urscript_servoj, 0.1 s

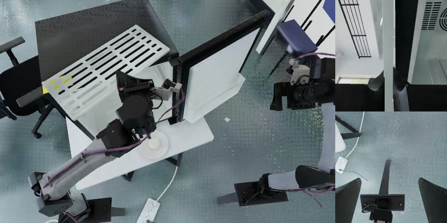R joints -12 85 110 -86 -6 -9, 278 -447 312, 48 0 -88, -2 -100 -1, 87. L joints -62 99 111 -5 -71 98, 334 143 509, 99 16 4, 3 3 -100, 6. Camera -46 41 965, 46 -5 -88, -10 -99 0
servoj([-0.2023, 1.4917, 1.9191, -1.5062, -0.0997, -0.1617]) # right
rq_move(0) # right
servoj([-1.0792, 1.7293, 1.9317, -0.0843, -1.2341, 1.7125]) # left
rq_move(236) # left

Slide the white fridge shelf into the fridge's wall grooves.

servoj([-1.0964, 1.7493, 2.0551, -0.1925, -1.2345, 1.7128]) # left
rq_move(255) # left
